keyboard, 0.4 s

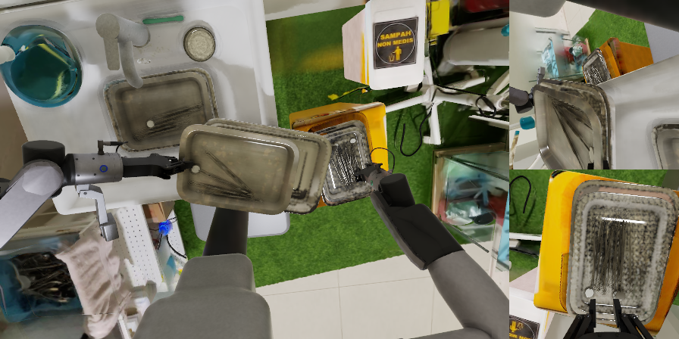R 338 888 -303, 3 100 -8, -92 0 -38, 21. L -156 621 -205, 79 60 -14, -59 80 10, 10. Camera 747, -1 94 -33, 100 1 0

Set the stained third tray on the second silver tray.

R> x1 L> w1 x10
